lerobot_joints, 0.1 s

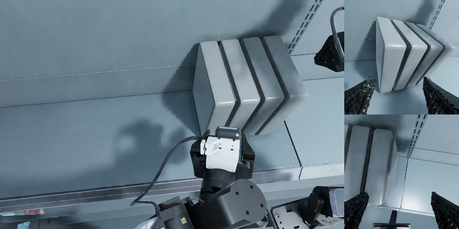R joints -14 77 99 -83 -7 -13, 280 -358 313, 48 1 -88, 0 -100 -1, 94. L joints -81 91 55 14 -49 -30, 195 -95 218, 84 -48 -26, -44 -87 22, 72. Camera 43 60 677, 45 -11 -89, -24 -97 0
{"right_j1.pos": -14.5, "right_j2.pos": 77.3, "right_j3.pos": 99.2, "right_j4.pos": -83.5, "right_j5.pos": -6.9, "right_j6.pos": -13.2, "right_grip.pos": 100, "left_j1.pos": -80.8, "left_j2.pos": 91.3, "left_j3.pos": 55.0, "left_j4.pos": 13.9, "left_j5.pos": -49.1, "left_j6.pos": -30.1, "left_grip.pos": 77}

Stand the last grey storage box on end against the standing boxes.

{"right_j1.pos": -14.5, "right_j2.pos": 77.3, "right_j3.pos": 99.2, "right_j4.pos": -83.5, "right_j5.pos": -6.9, "right_j6.pos": -13.2, "right_grip.pos": 100, "left_j1.pos": -81.0, "left_j2.pos": 90.7, "left_j3.pos": 54.0, "left_j4.pos": 10.1, "left_j5.pos": -49.9, "left_j6.pos": -30.2, "left_grip.pos": 78}
